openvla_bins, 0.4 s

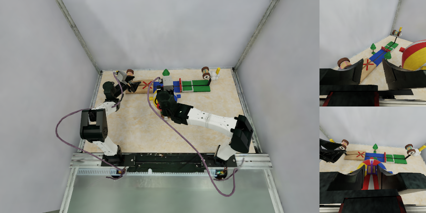R 26 -96 828, -7 -77 64, 100 -9 0, 37. L -150 -171 949, 71 -66 24, 70 61 -38, 61. Camera 972, -4 -49 -87

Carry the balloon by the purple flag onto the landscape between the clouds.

128 126 126 130 126 130 0 128 128 128 128 128 128 175
